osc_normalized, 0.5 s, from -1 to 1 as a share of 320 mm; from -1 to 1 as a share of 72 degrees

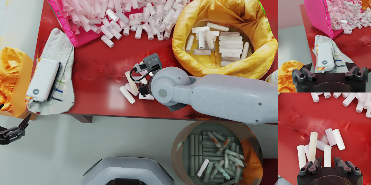R 441 -63 31, 30 18 -94, 52 -85 0, 34. L 306 329 146, 79 -21 -57, -27 -96 -3, 90. Camera 176 -51 907, 26 1 -97, 5 -100 0

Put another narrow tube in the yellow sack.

[-0.001, -0.004, 0.045, -0.002, 0.001, -0.005, 1.00, 0.000, 0.000, 0.000, 0.000, 0.000, 0.000, -1.00]
